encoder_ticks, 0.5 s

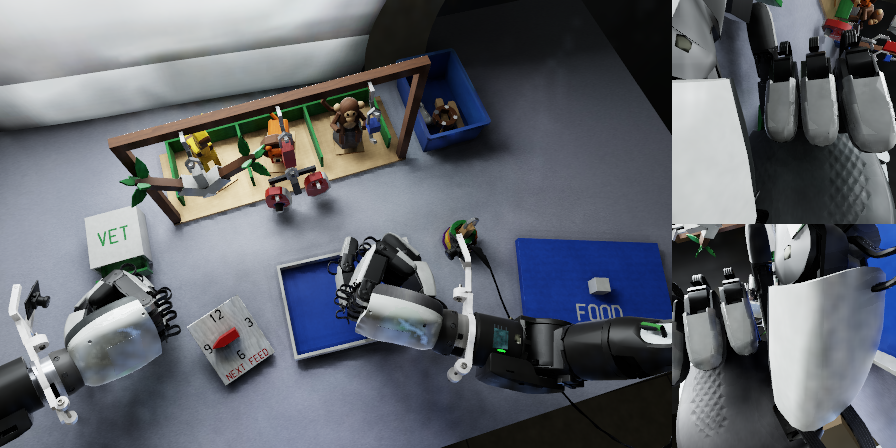R joints -62 -79 64 -16 62 -147, 414 -55 65, 84 16 -51, -2 -94 -33, 34, tips 22 103 80, 26 46 88, 23 74 8, 41 72 -2, 58 70 -13. L joints 77 -63 81 34 -66 104, 433 271 22, 50 5 -87, 9 -100 0, 26, tips 35 -98 69, 36 -50 76, 15 -76 6, 30 -74 -6, 46 -72 -18. Camera 225 27 636, 36 -7 -93, -20 -98 0
1338,1145,2772,1861,2757,371,34,22,103,80,26,46,88,23,74,8,41,72,-2,58,70,-13,2925,1334,2967,2437,1302,3233,26,35,-98,69,36,-50,76,15,-76,6,30,-74,-6,46,-72,-18

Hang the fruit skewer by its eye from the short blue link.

1226,1293,2708,1796,2777,352,31,22,103,81,26,46,88,23,74,8,41,72,-2,58,70,-13,2919,1329,2977,2442,1304,3229,32,35,-98,69,36,-51,76,15,-76,6,30,-74,-6,46,-72,-18
